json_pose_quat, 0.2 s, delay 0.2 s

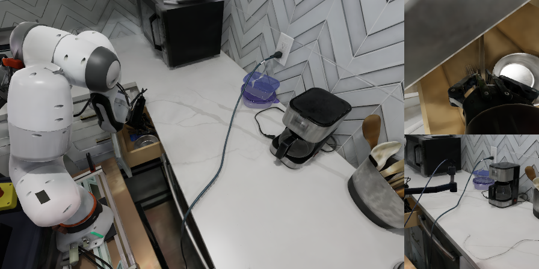R 376 340 -157, 58 -15 -80, -59 -76 -28, 15. Camera 229 -419 651, 35 55 -76, 84 -54 0
{"arm": {"position": [0.376, 0.340, -0.157], "rotation": [0.036, -0.883, 0.348, -0.314], "gripper": 0.015}}

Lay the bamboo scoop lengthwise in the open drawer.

{"arm": {"position": [0.385, 0.346, -0.158], "rotation": [0.040, -0.881, 0.336, -0.331], "gripper": 0.000}}
